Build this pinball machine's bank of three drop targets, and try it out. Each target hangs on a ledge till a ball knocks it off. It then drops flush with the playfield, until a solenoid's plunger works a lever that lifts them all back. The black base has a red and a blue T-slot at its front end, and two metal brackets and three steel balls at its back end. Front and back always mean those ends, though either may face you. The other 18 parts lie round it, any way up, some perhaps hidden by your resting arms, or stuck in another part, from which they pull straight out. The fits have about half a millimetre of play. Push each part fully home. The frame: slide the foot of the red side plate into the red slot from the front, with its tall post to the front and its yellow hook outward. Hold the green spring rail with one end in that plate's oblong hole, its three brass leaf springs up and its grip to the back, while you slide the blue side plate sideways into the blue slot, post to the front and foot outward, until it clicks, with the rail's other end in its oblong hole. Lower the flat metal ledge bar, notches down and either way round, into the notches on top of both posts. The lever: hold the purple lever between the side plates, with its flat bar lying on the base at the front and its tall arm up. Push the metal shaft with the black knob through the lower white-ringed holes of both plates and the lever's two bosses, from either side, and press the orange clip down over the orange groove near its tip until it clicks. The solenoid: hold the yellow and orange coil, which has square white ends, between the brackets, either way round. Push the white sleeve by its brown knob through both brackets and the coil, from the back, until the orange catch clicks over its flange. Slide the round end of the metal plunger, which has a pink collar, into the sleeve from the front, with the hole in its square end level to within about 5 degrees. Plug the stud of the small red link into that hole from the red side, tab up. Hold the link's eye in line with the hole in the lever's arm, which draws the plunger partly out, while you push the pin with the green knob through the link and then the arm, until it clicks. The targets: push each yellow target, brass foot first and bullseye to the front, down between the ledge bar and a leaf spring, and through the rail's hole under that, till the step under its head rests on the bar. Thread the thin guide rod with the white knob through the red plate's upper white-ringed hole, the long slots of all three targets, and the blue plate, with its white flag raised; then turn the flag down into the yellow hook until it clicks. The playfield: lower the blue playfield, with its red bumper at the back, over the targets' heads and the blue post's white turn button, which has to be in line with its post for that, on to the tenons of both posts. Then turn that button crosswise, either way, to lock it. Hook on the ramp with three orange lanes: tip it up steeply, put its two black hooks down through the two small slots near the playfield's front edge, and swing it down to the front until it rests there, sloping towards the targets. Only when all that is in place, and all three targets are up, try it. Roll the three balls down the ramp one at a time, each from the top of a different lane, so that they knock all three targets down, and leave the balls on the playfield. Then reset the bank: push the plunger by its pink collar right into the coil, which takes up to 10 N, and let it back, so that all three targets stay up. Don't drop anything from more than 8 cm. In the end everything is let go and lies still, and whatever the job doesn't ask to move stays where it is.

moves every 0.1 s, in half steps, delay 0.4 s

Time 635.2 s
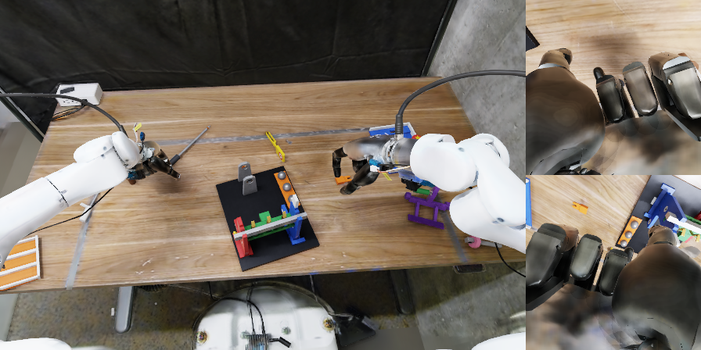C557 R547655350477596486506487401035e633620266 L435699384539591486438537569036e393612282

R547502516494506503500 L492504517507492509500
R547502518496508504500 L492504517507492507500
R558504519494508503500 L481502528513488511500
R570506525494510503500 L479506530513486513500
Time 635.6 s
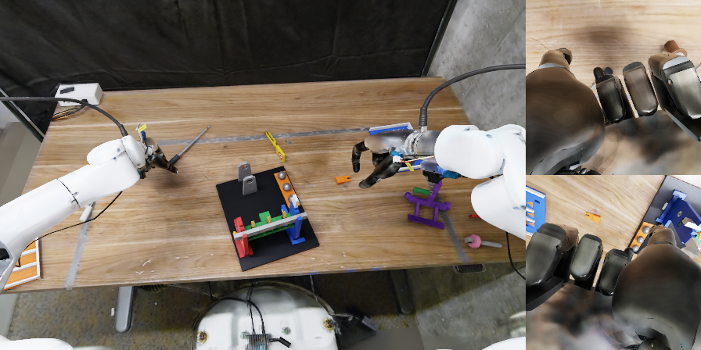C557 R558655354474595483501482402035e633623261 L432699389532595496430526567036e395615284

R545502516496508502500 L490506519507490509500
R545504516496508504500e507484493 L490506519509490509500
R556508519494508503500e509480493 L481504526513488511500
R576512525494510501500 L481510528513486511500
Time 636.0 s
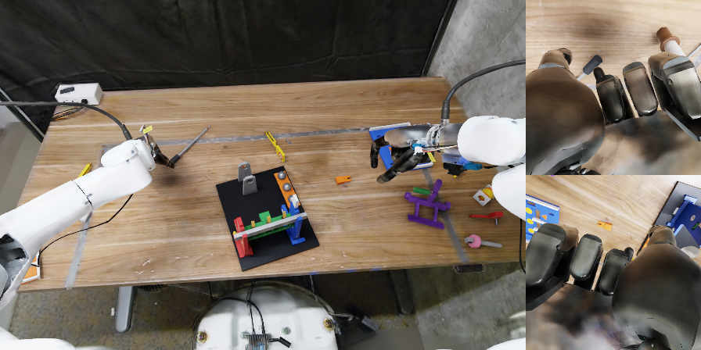C557 R570656358471594480496478402035e633623259 L429700395524597506423515562036e399619286

R547508516496506502500 L488508517507490507500
R545508516496506502500 L497518512504494504500
R556510519494506501500 L497526516504496504500
R572512525492510503500 L499536516504496504500
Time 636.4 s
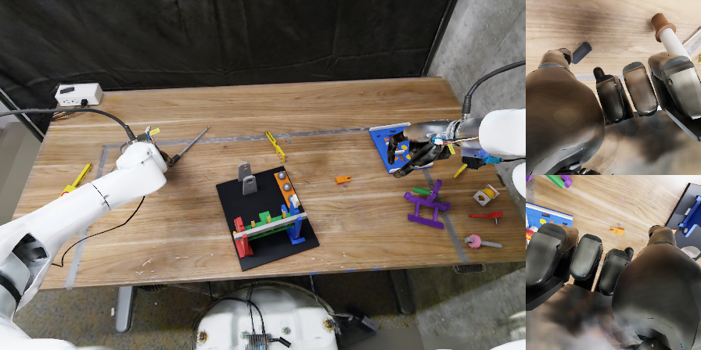C557 R580658361468592478492474404035e634622258 L425701400516597516418504557036e404624288

R545508518496506502500 L497524510
R543512516496506502500e503484506 L500512502
R554516519494506501500e505480511
R572520523492510501500
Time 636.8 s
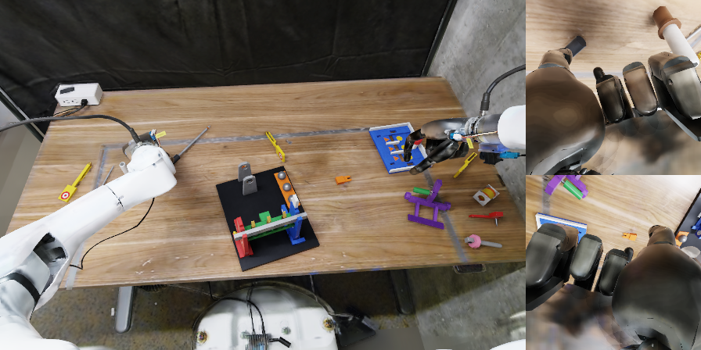C557 R591660365465591476488470405035e634620259 L424705403512597519416500554036e408627290

R545512516496506502500
R543514516496506502500
R552522519494506501500 Le497488506
R568526524494510501500 Le497488506
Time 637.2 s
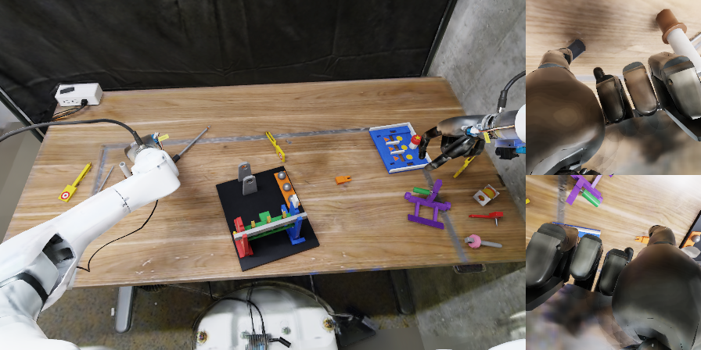C557 R602663369463589474484466407035e635618261 L424706403512597519416500554036e409628290

R543514518496506502500 L494496503
R541516516496506502500 L496498502
R550526521494506501500e491506529
R564534524494508501500e488510539
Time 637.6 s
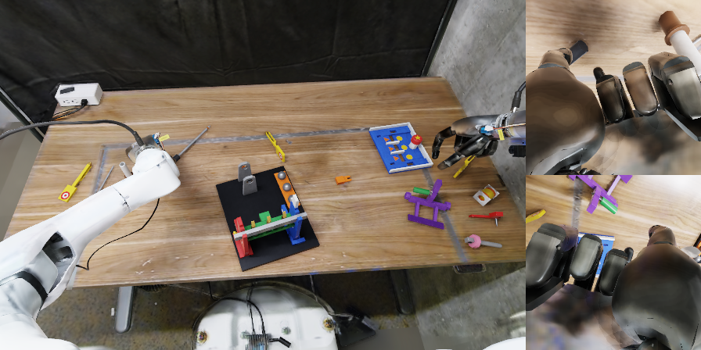C557 R611666372461588473480463409035e635617264 L425706403512597519416500554036e409628290

R536518519498506502500
R529526515498506502500
R531538513496504502500
R533546511496504502500
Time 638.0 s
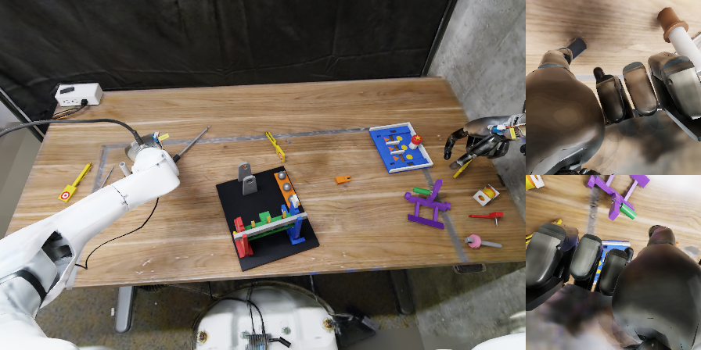C557 R621671375458586471477459412035e634617268 L424706403512597519416500554036e409627291

R525534512498504502500
R513518509
R500518502 Le497488506
R496522500 Le497486506
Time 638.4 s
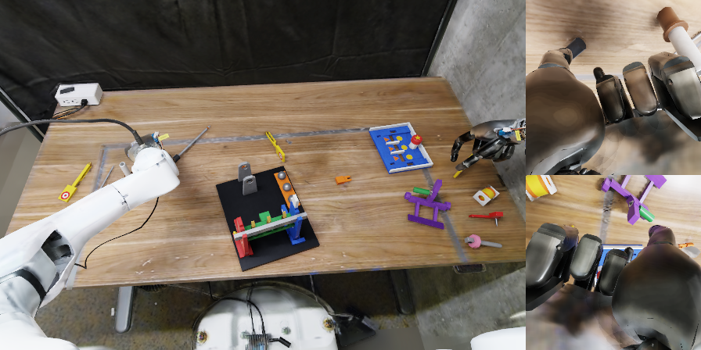C557 R628679377457585470474457413035e632618273 L424706403512597519416500554036e409627291

R494526495 L496496502
R496522496
R496520496 L502504498
R496520496 L504502498
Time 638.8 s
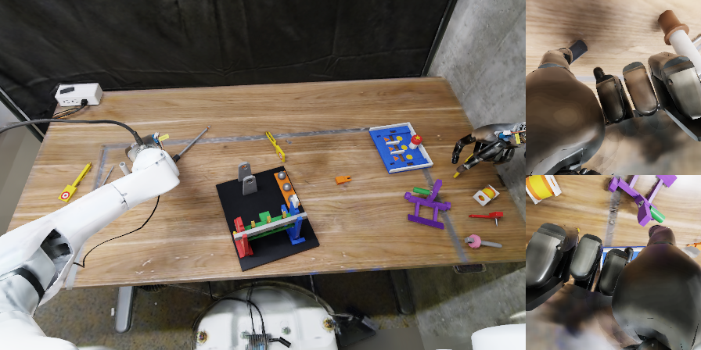C557 R629682378456585471474457414035e631619275 L424706403512597520416500554036e408626291

R496520496
R496520496
R496514496
R498508498
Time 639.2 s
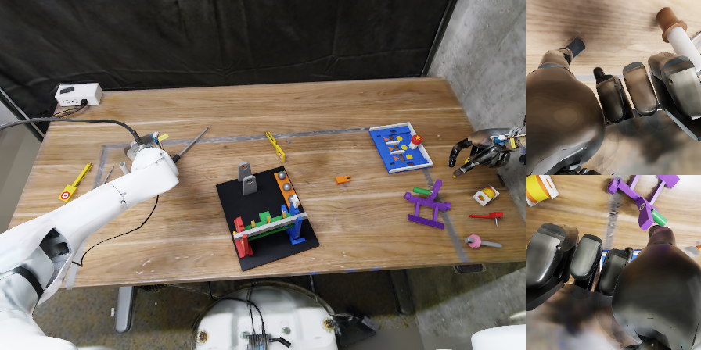C557 R629685378456585471474457414035e631621274 L424706403512597519416500554036e408626291

R498504500
hold
R498504500
R498504500
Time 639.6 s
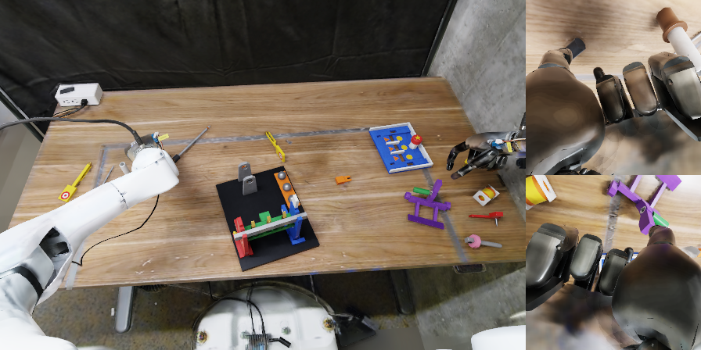C557 R628687377456585471474457414035e631621274 L424706403512597519416500554036e408625292

hold
hold
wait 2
R492516495496502502500 L504516502498498500500
R487530491496502502500 L506530503496496502500
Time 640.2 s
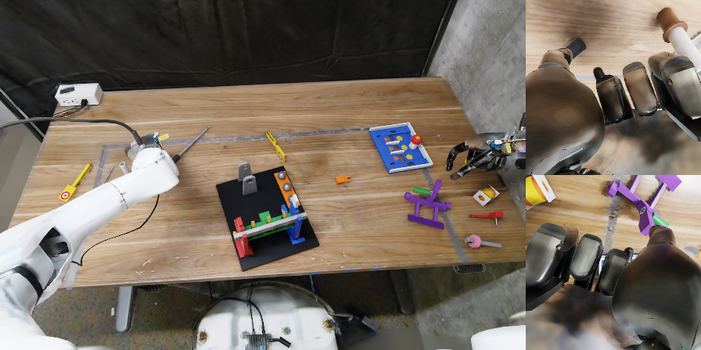C557 R628687377456585471474457414035e630622274 L424706403512597519416500554036e409626292

R485528491496502502500 L508530501
R487524491 L504526500
R489520491 L500524502
R491520491 L502522500
R495514493 L502520500
R494512495 L502516502
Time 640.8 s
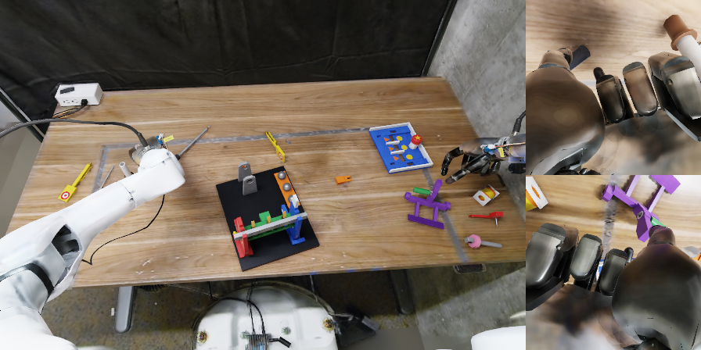C557 R626692376455584469473454415035e630623273 L426711404511598518415500553036e412627293

R494510495 L500516500
R494508497500500500489 L502512502500500500489
R494506499500500500489 L502510504500500500489e507492511
R494502501500500500486 L501506506500500500486e507490513
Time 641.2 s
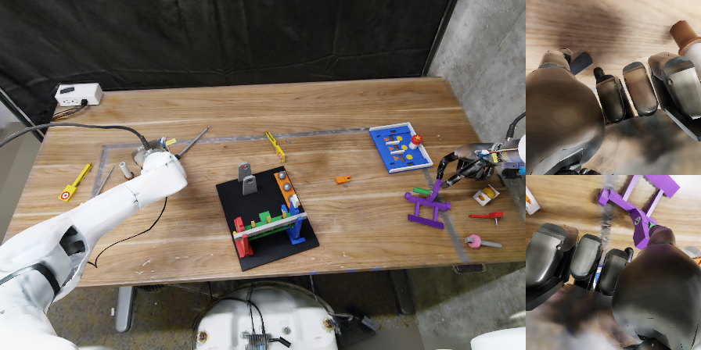C557 R624696374455584469473454415035e630625272 L426714404511598518415500553036e414629294

R496502502500500500491 L497500508500500502490
R498502500500500500482 L499498506500500502482
R498502500500500502484 L502500502500500500486
R498502500500500502484 L500500500500500500486
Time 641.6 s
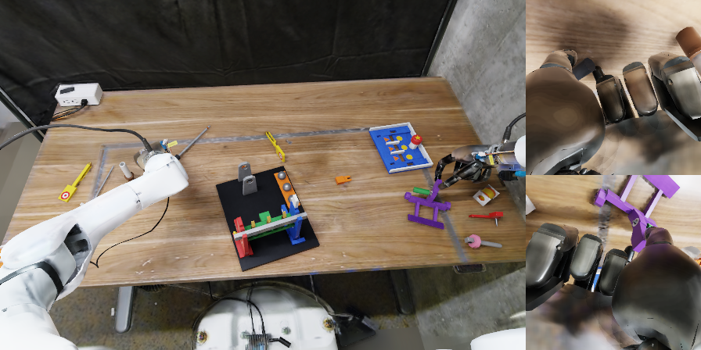C557 R623696375455584469473454415019e630625272 L426716405511598518415500552018e415628295

R500502498500500500484 L498502500500500500487
R498502498
hold
hold
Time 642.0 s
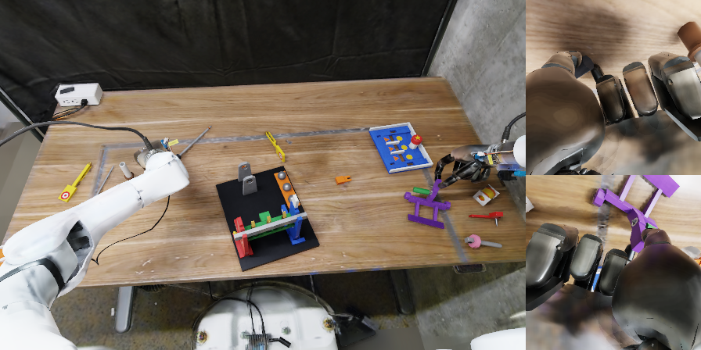C557 R623696375454584469473454415019e630626272 L427716405511598518415500553016e415628296

hold
hold
R500474500 L500476498
R498446500 L500452496
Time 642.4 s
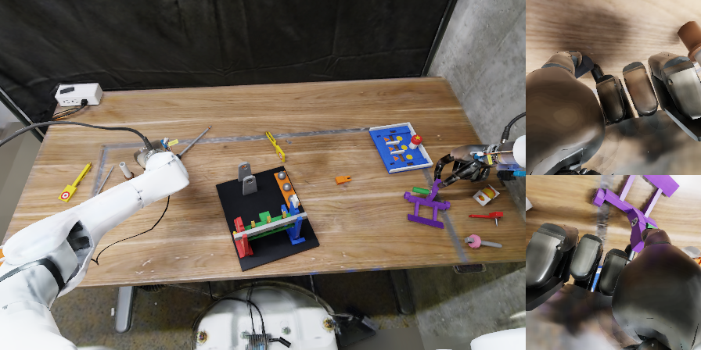C557 R622696374454583469473454415018e630625271 L426716405511598518415500553016e414627295

R495408514 L504428478497506494490
R492386521 L506420458491512489490
R486376525504498500490 L500418440487516489490
R481372528 L502420430485520487490
R468376537506496499490 L503426422483520484490
R454384544504494498490 L503430420483520484490
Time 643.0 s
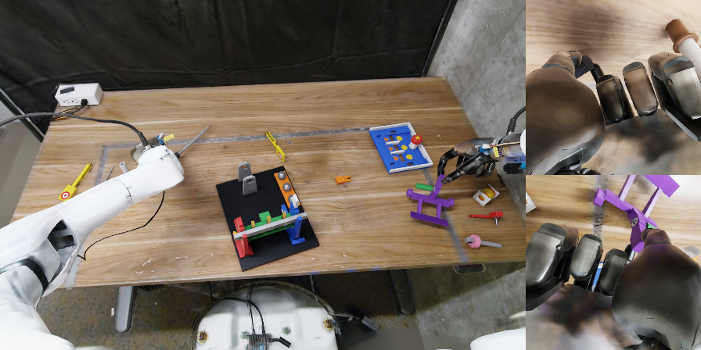C557 R620684374454583467473452416018e631621272 L427706399516598513417506555016e407621292

R448406543504494500490 L503448428485518487490e452432449
R452422544506494501490 L500462440487516491490e464448455
R450434540506494503490 L499472442487514491490
R465454529e498474524 L501482464493508493490
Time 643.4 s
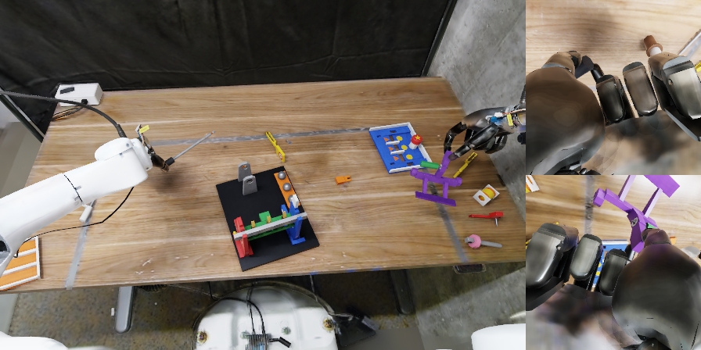C557 R613661379455582465476452416018e631614278 L428691381529596495428525565016e392606282

R463456529504496500490e498470524 L499492464493508493490
R461454531502496498490 L505496448489514489490
R446444537504494500490 L500498440487514489490
R459458528506496501490 L498498462493508493490
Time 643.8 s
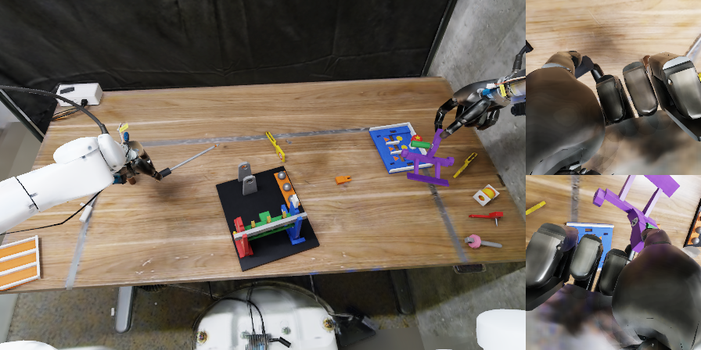C557 R605652385455582465480453414018e629612285 L428687372534593486435534568016e386598274

R455462526506496501490e494476524 L502506462493508493490
R447462529504494500490e489470531 L505514450489512491490
R441456531504492500490 L502520440487512489490
R460464524504496500490 L500514460491508493490
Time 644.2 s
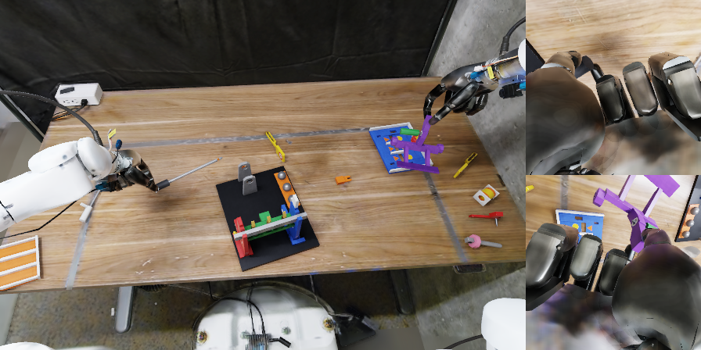C557 R596645390457583464482453414018e627608292 L429687362539589475445544571016e383596266

R456468522504496500490 L498522460491508493490
R443466525504494500490e487472529 L502530452489512491490
R427462527506490503490e483466533 L500540440487512489490
R458470518504494500490 L500528462491506493490
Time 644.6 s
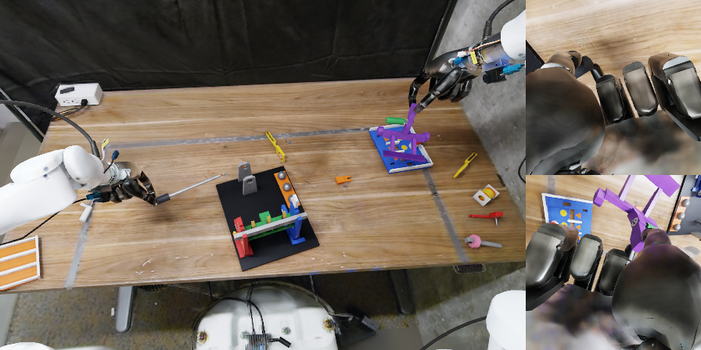C557 R588641394458583463485454413018e625605297 L430689353541584466452552571016e382596262

R454472516504494500490 L497528464490506495490
R440472517504494500490 L502532458491510493490
R424470517506490501490e481474526 L501542448489510491490
R449476513506492501490e493468513 L497530464493506493490
